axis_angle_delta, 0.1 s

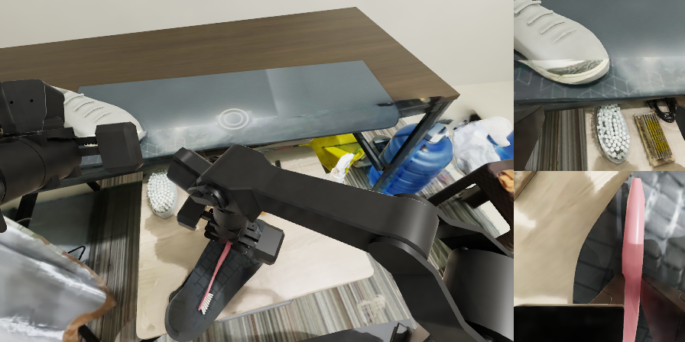R 247 40 83, 5 9 -99, -50 -86 -10, 8. L 351 229 283, 78 -1 -63, -1 -100 1, 86. Camera 60 17 576, 58 -9 -81, -14 -99 1

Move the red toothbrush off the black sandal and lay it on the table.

right position: -0.1 -0.4 0.7; rotation: -0.01 -0.01 1.00 3.8; gripper: 0.0
left position: 0.0 0.0 0.0; rotation: 0.68 -0.50 -0.55 0.1
